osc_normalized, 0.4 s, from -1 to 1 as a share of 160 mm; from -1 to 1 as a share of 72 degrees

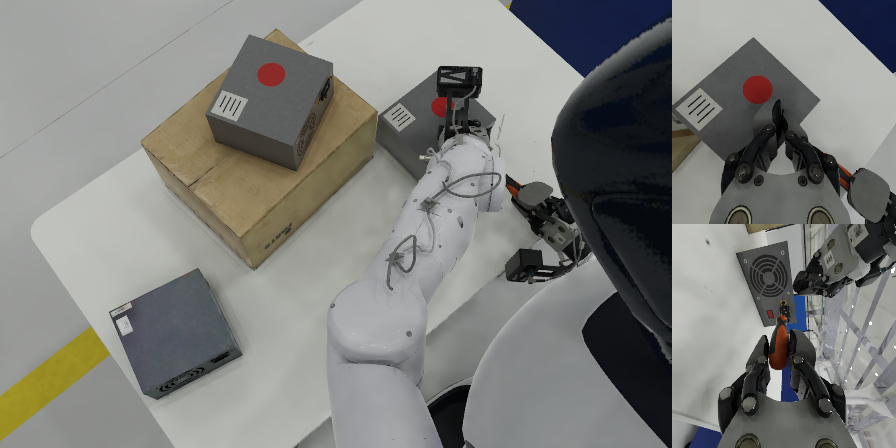R 272 -307 62, 100 0 0, 0 -18 98, 24. L 424 -303 107, 45 -62 -64, -73 -67 13, 0. Camera 145 224 1082, 27 -23 -93, -66 -76 0

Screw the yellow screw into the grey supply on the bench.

[0.035, -0.002, -0.004, 0.094, -0.001, 0.001, 1.00, 0.000, 0.000, 0.000, 0.000, 0.000, 0.000, 1.00]
